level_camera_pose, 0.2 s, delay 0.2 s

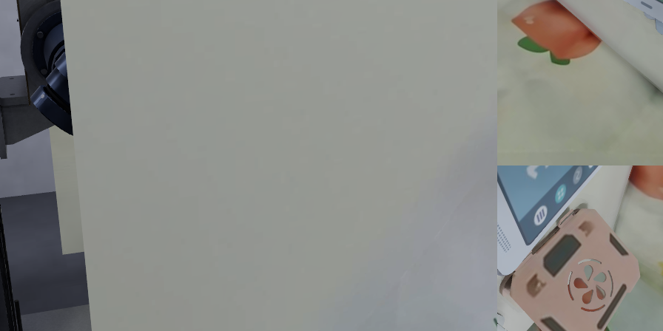R 4 660 1765, 24 49 84, -27 -80 54, 92. L -91 566 1847, 28 63 72, -62 69 -37, 92. Camera 742, 0 37 93, 100 0 0
R501665691524549584473420554092 L477641712528563572438569463092

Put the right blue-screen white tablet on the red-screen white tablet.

R504665688526555580468427561091 L477641712528563572437569464092
